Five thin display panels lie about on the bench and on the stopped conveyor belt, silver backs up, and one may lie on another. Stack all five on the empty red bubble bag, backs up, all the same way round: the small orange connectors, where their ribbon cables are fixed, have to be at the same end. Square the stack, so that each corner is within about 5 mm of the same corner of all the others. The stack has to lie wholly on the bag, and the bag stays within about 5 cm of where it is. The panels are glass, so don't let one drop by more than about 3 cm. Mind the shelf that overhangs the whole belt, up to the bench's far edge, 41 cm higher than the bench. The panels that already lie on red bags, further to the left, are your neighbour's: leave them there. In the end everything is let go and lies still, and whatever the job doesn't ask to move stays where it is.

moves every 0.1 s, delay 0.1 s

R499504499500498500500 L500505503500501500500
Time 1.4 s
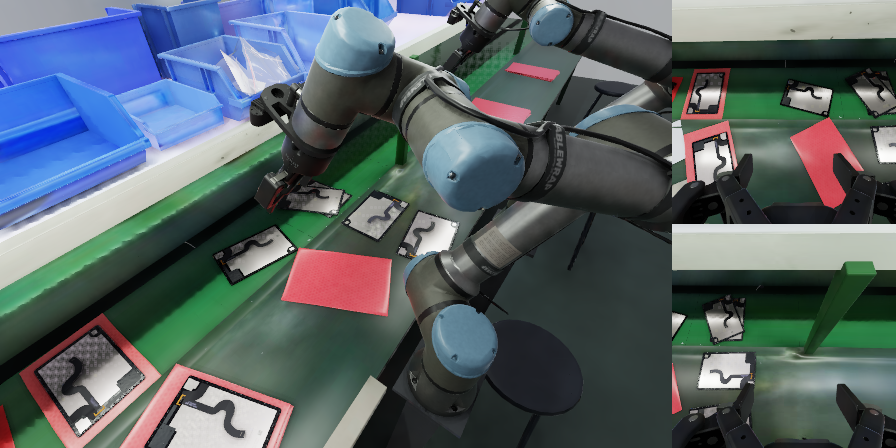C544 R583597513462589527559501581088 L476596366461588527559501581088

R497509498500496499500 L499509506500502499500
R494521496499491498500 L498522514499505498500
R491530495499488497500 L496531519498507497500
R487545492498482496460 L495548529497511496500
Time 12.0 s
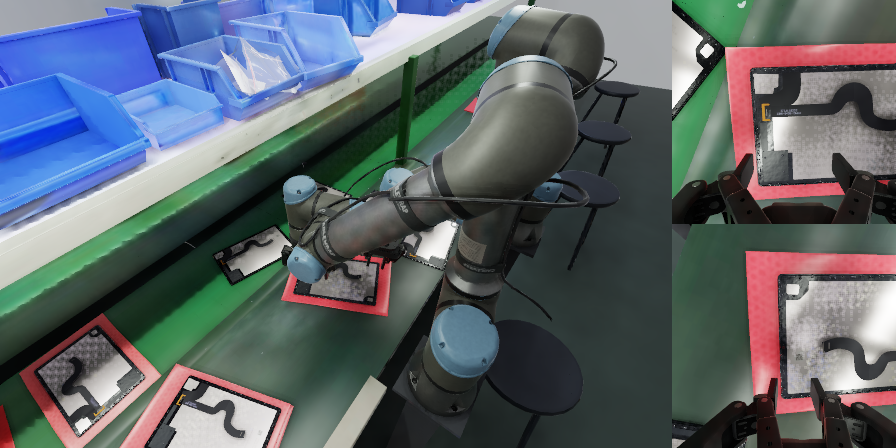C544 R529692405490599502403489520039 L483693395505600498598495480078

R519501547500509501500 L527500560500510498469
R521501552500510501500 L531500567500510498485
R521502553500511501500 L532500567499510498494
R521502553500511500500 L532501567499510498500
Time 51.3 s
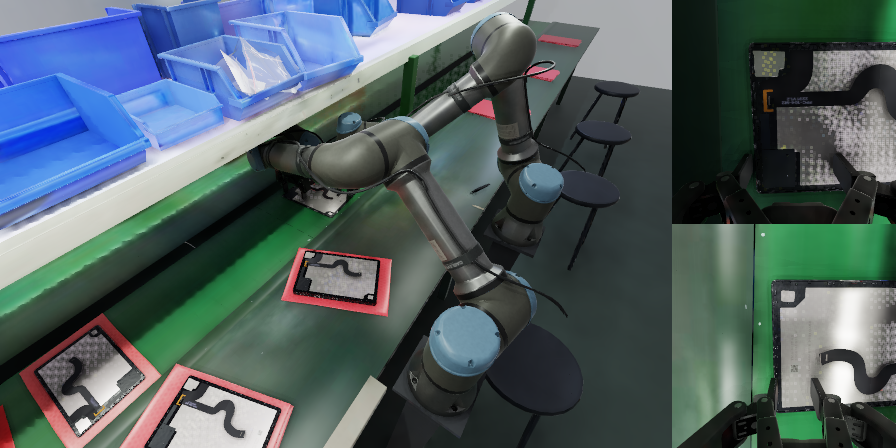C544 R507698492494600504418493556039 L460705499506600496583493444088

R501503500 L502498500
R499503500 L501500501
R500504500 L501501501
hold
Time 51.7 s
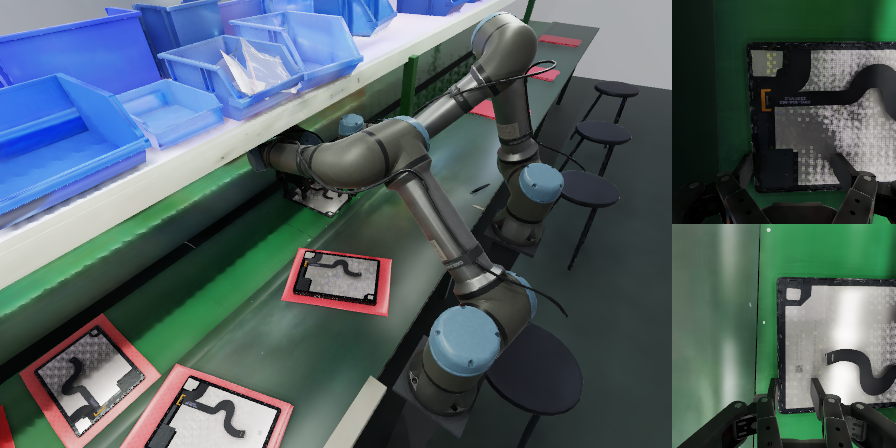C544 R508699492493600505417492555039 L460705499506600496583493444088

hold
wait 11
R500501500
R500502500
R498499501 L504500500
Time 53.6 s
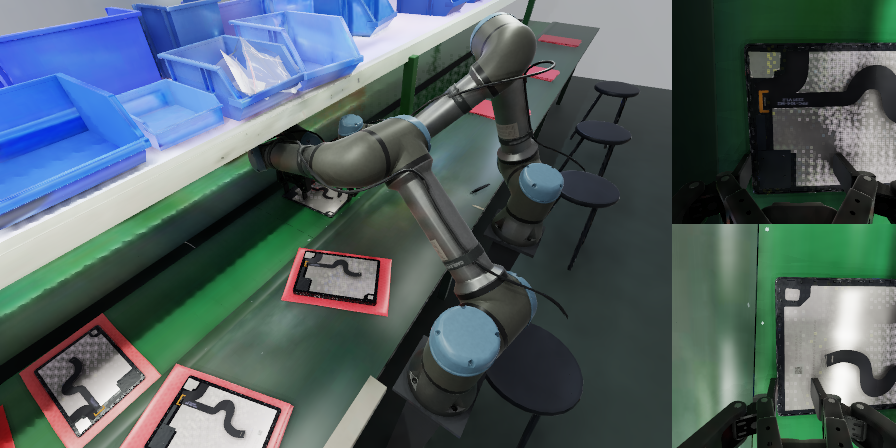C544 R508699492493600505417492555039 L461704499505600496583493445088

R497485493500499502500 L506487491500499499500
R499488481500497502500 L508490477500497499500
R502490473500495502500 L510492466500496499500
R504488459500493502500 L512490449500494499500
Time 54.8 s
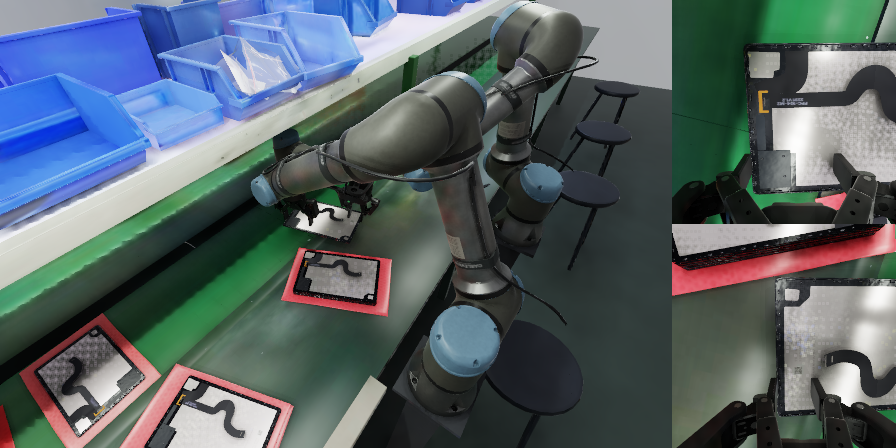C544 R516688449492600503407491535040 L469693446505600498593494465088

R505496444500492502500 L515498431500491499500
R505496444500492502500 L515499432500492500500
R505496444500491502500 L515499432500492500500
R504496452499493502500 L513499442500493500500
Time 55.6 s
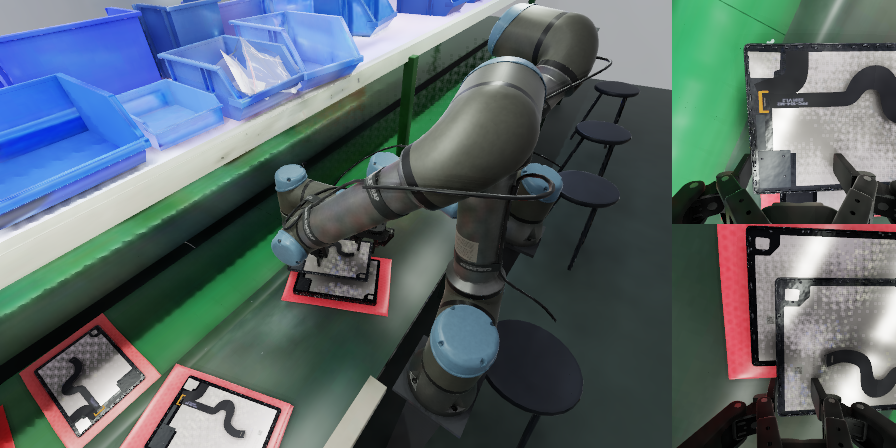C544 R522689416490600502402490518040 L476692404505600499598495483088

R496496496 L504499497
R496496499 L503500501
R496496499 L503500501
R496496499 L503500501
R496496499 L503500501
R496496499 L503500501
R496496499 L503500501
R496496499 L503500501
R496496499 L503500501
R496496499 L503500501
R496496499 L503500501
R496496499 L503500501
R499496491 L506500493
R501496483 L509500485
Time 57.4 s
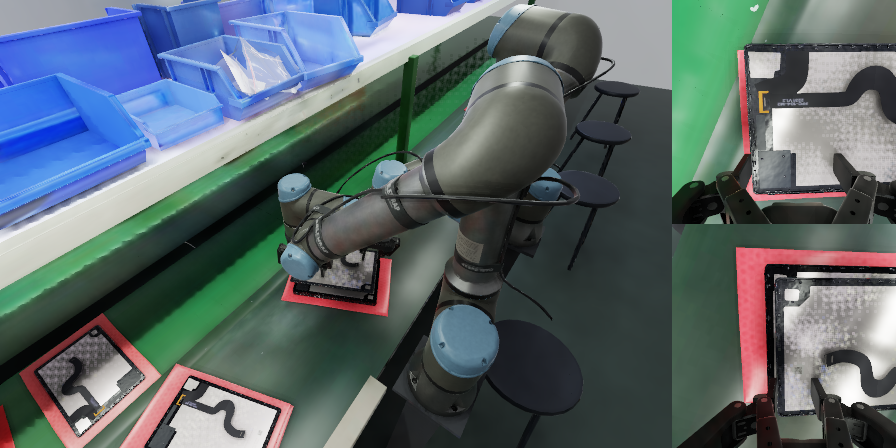C544 R526689405491600501402491517040 L480692393506600498598494483088

R499504491 L507507492
R497503495 L505507497
R496501499 L503505500
R496500499 L504505500
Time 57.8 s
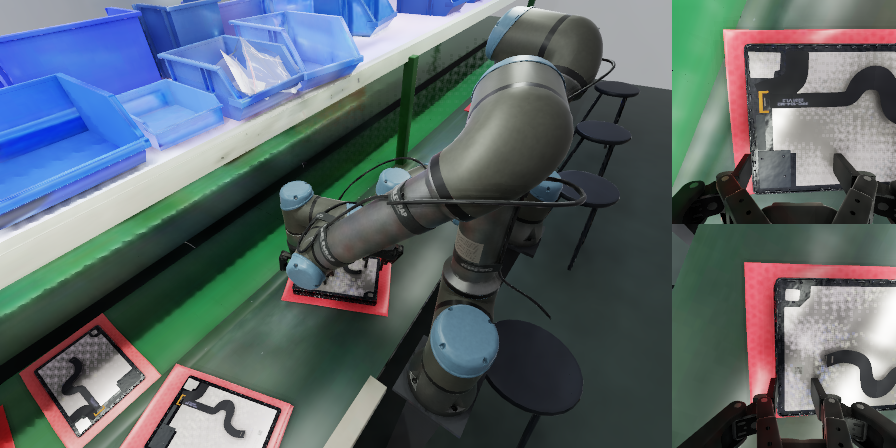C544 R527691401491600501402491517040 L481694389506600498598494482088

R498500500499500500500 L502502500
R499500500 L501501500500500500500
R501499500 L499500500
R502499499 L497499501
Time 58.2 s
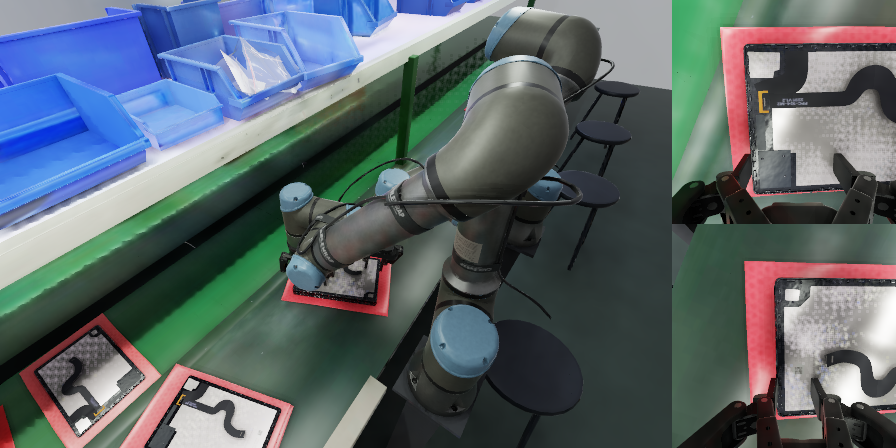C544 R527692401491600500402491517039 L481695389506600498598493482088

R502499499 L498499501
R500499499 L498499501
R499498500
R499498500
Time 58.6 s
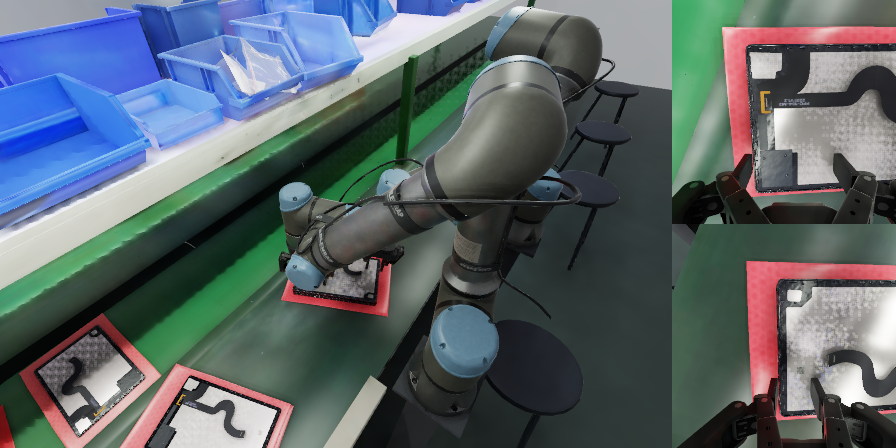C544 R528692401491600500402491517039 L481695389506600498598494482088

R499498500
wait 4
R500490500 L500490500
R500481500 L500481500
R503472504 L497471496
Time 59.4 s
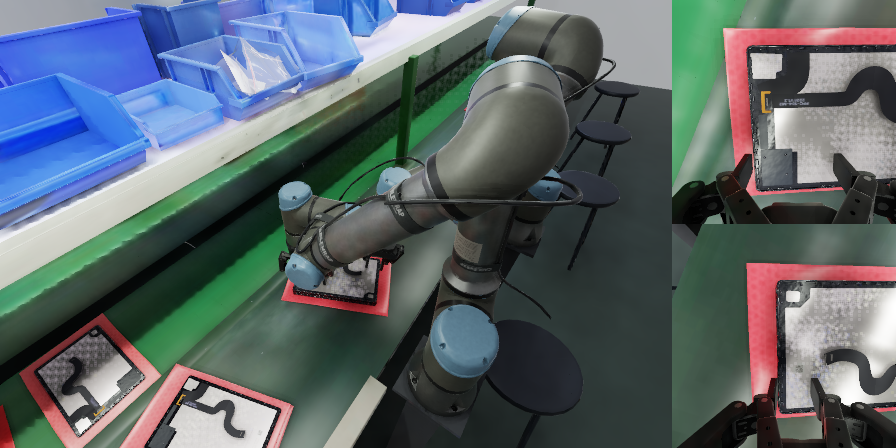C544 R528689401491600500402491517039 L481693389506600498598493482088

R506470508 L495470492
R508472512500500500540 L492472487
R508476513500500500540 L492476486
R506486510500500500540 L493485489
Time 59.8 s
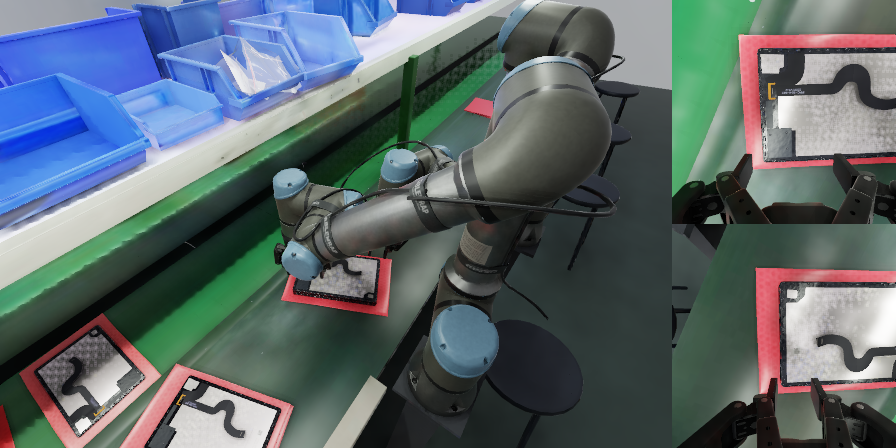C544 R529679404491600500402491517045 L479683386506600498598493482088

R505493507500500500537 L496491494
R503500503500500500525 L498498498
R502500502500500500514 L499499499
hold
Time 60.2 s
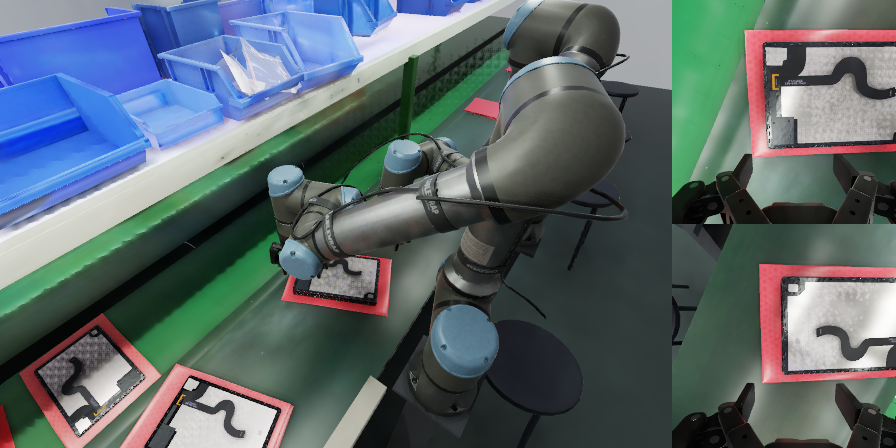C544 R531676406490600500402490518087 L478680384506600498598494482088

hold
hold
hold
hold
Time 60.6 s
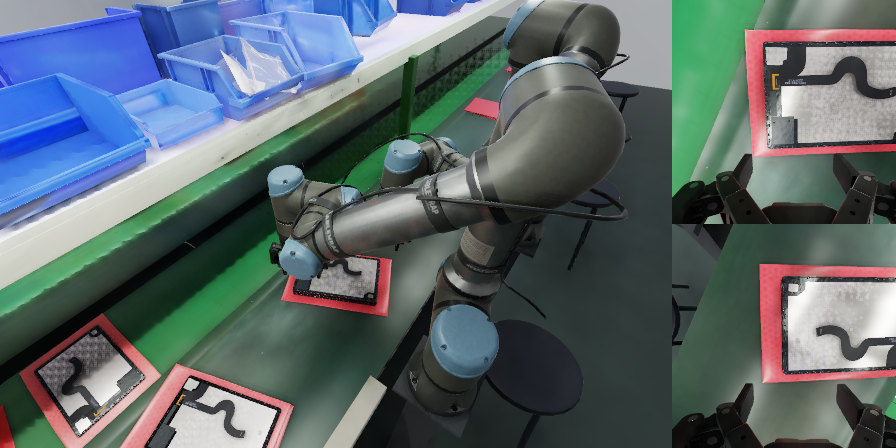C544 R531676406490600500402490518088 L477680384506600498598494482088

hold
hold
hold
hold
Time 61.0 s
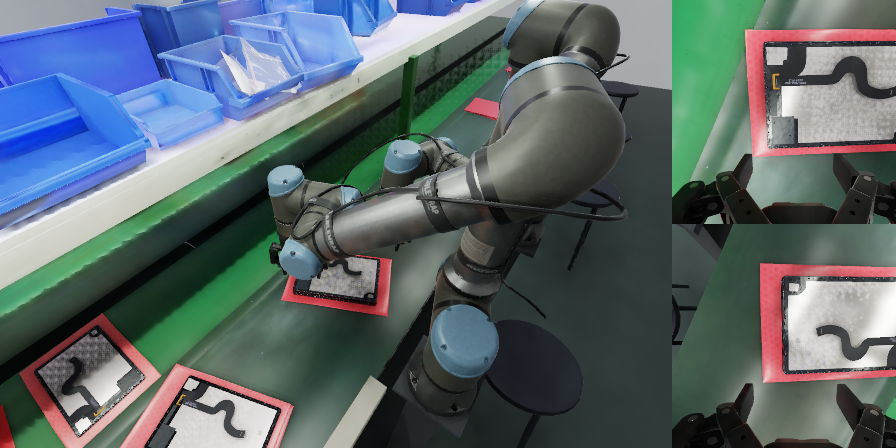C544 R531676407490600500402490517088 L477680384506600498598494482088

hold
hold
hold
hold
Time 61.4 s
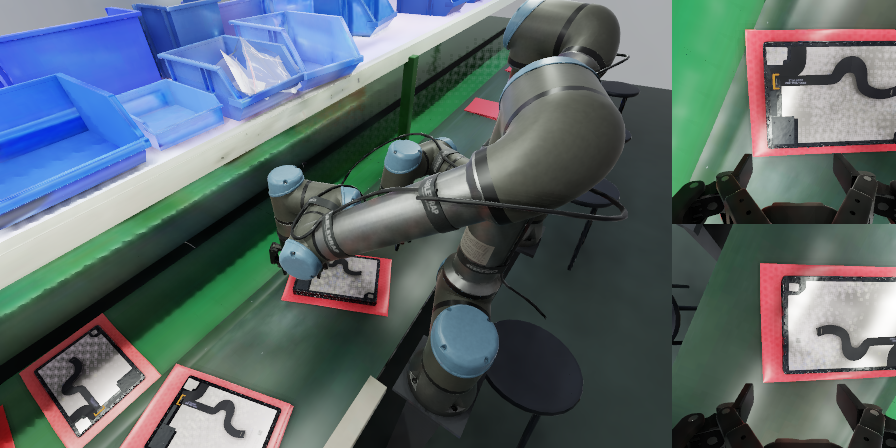C544 R531676407490600500402491517088 L477680384506600498598494482088

done
